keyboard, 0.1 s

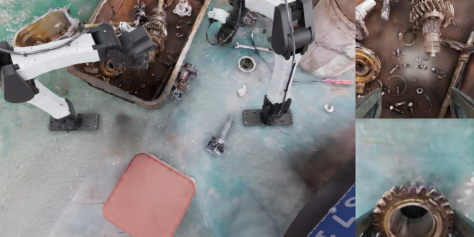R 198 853 623, -20 98 5, 39 3 92, 75. L -163 721 430, 4 89 46, 99 1 -11, 74. Camera 894, -1 96 27, 100 1 0

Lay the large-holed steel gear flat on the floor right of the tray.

R> d1 z19
